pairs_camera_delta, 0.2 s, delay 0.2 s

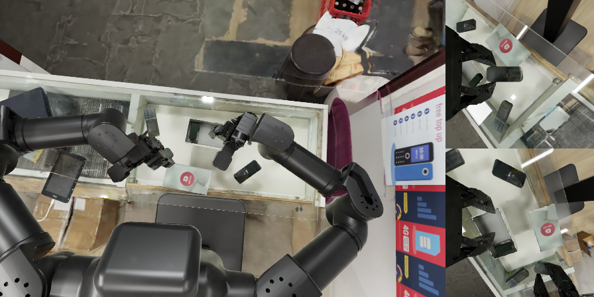R -7 -28 938, -27 11 96, -83 -52 -18, 54. L -207 21 919, 12 6 99, -58 -80 11, 43. Camera 1006, 1 -15 -99

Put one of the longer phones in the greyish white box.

R: position x=+46 y=+27 z=-3 rotation rx=-4.4 ry=+4.0 rz=+7.1 grip=+10 | L: position x=+38 y=-11 z=+1 rotation rx=+1.6 ry=+4.4 rz=+8.3 grip=-13
